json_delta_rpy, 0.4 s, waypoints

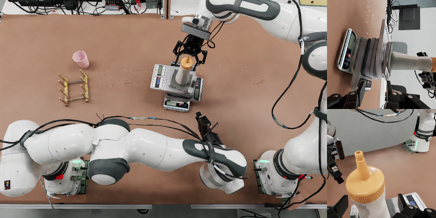R 414 -65 257, -77 35 -53, 42 91 0, 84. L 214 -136 148, 92 33 -20, 19 6 98, 39. Camera -90 33 1036, 36 0 -93, 0 -100 0

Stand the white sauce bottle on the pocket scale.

{"right": {"position": {"x": 2.7, "y": 3.4, "z": -4.0}, "rotation": {"roll": 0.6, "pitch": -0.4, "yaw": -0.1}, "grip": 1.00}, "left": {"rotation": {"roll": 0.0, "pitch": 0.1, "yaw": 0.0}, "grip": 0.47}}
